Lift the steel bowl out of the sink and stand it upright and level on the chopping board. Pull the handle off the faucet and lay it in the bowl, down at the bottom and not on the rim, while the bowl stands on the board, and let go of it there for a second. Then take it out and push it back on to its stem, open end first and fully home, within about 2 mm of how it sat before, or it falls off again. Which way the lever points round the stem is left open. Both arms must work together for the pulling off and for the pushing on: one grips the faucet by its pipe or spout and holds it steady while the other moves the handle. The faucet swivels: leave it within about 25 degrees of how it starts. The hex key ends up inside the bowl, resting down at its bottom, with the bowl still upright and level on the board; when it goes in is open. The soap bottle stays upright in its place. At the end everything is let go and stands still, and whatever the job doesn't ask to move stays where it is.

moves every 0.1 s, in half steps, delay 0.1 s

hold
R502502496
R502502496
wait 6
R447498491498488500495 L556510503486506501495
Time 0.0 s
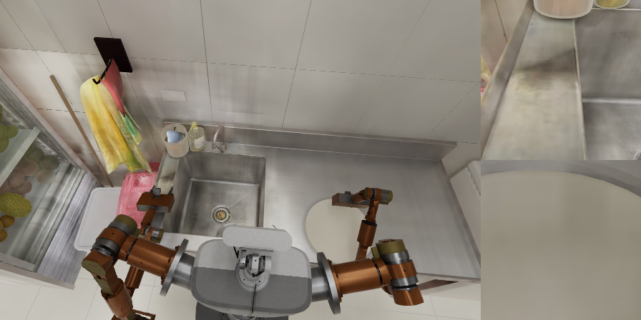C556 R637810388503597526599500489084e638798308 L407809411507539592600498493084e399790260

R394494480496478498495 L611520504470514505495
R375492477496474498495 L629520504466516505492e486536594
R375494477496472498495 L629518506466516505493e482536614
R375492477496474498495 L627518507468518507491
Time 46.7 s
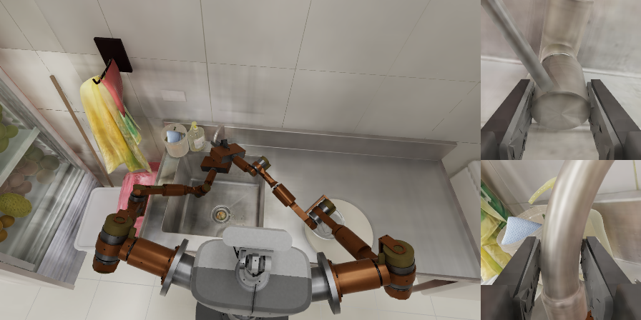C556 R472769457436520574574542553018e586773354 L481818479525518595595479479024e393768381

L500500504
L500500504
L502500504
hold
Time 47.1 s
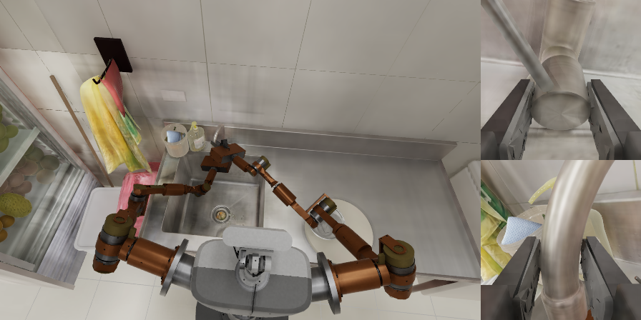C556 R472769457436520574574542553018e587773355 L481818480525518595595479479024e393768381

hold
hold
hold
hold
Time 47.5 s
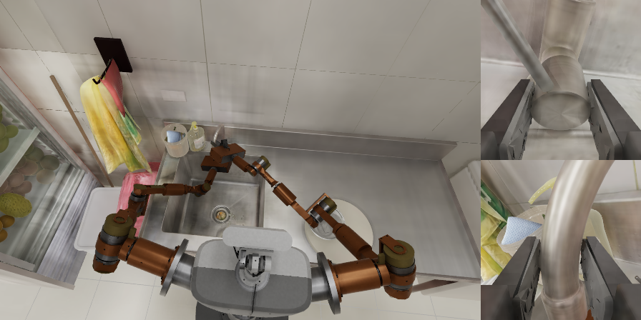C556 R472769457436520574574542553018e587773356 L481818480525518595595479479024e393768381

L498500500500500500514
L498500500500500500514
L500500500500500500507
hold
hold
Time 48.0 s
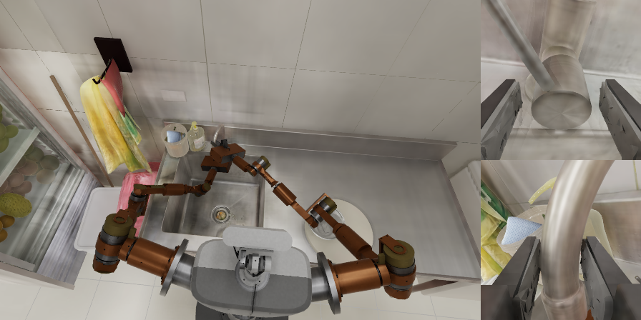C556 R472769457436520574574542553018e587773356 L481818480525518595595479479038e393768381

hold
R500500500500500500522 L497500490500500500506
R500500500500500500522 L496502480500500500506
R516496480502500498532 L496502474500500500509
R533490463502500498520 L494502474500500500507
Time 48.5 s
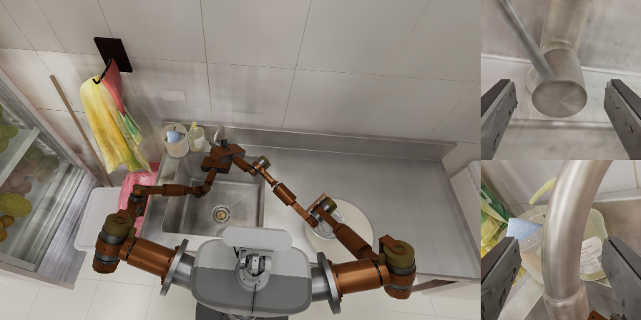C556 R472768456436520574573544552047e588773355 L481819478525518595595478479046e392768380

R540480456500500500505 L490496459
R542478456 L487490445
R542474454e543520490 L487490441
R544472454e548518494 L486490439
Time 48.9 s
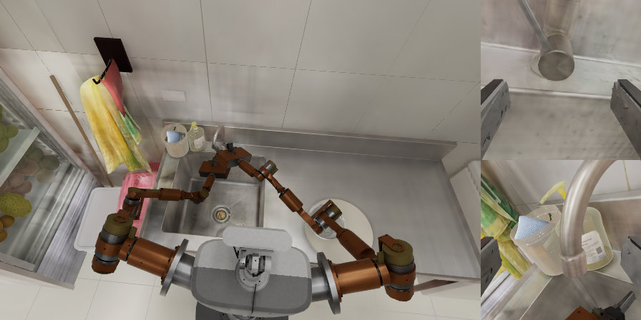C556 R480764446435520574573544552060e594779351 L479817468525518595595479479050e387769377

R526486478 L485488441
R506496495 L486488439e467518467
L493494465e482514476
L497502488
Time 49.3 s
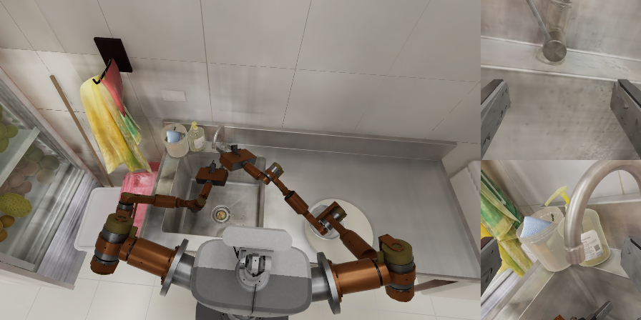C556 R484760442435519574573544553060e599781350 L477814456526518595595479478050e381772372

hold
hold
hold
hold
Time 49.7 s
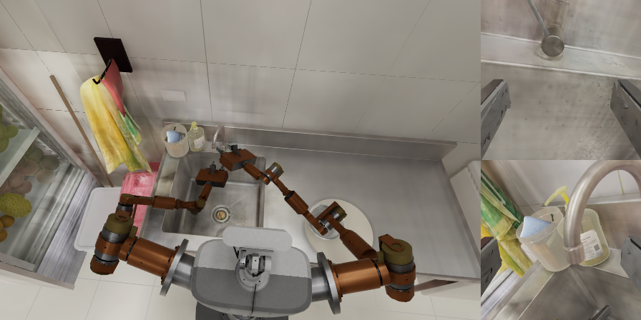C556 R484760442435519574573544553060e599781350 L477815455526518595595478478050e380772371

hold
hold
hold
hold
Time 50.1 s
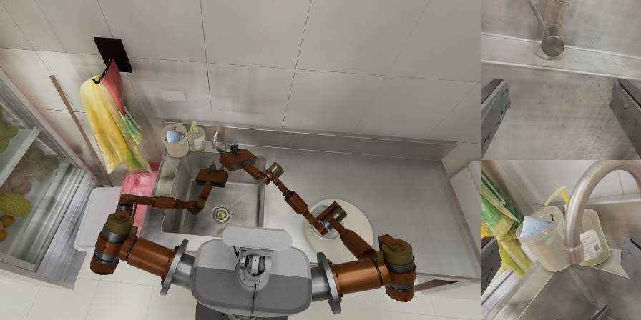C556 R484760442435519574573544553060e599781350 L477815455526518595595478478050e380772371

hold
hold
hold
hold
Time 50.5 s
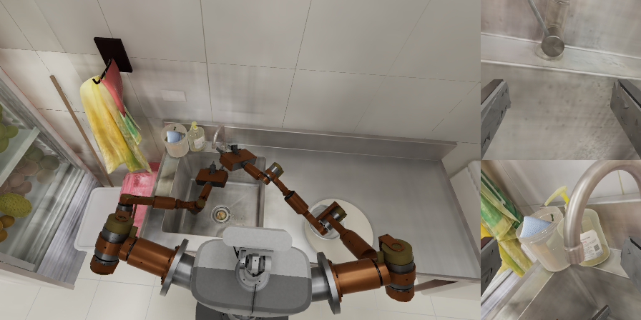C556 R484760442435519574573544553060e599781350 L477815455526518595595478478050e380772371

done
